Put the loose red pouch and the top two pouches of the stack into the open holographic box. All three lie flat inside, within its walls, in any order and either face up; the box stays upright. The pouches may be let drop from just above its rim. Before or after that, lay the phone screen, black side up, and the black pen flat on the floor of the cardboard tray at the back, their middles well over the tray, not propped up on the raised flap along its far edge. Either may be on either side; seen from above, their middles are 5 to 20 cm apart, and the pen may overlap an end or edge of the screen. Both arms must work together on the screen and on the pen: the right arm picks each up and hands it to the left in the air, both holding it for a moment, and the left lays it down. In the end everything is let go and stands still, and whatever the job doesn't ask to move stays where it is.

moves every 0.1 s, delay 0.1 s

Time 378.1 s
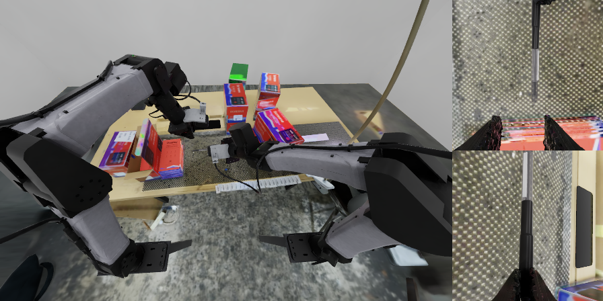C557 R494620329443565551488433573009 L467598330525597508505507400031

R488454512512500512493
R490459510510500510493
R492470508508500508493
R493480506505500506493
R493483506505500505493
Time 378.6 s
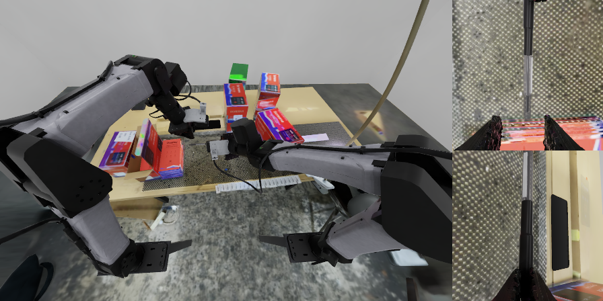C557 R492612331439557555493427568009 L467598330525597508505507400031

R494483506504500505493
R494483506504500505493
R494483506504500505493
R494483506504500505493
R494483506504500505493
R494484505504500505493
R495487504503500504493
R497491502502500503493
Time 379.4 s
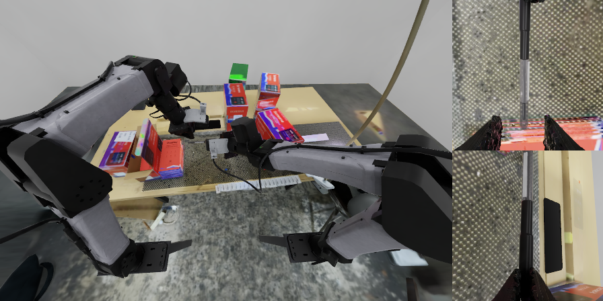C557 R491610332438554556494425566009 L467598330525597508505507400031

R498494501
R499495501
R499495501
R499496501
R499496501
R499496501
R499496501
R499496501
R499496501
R500497500
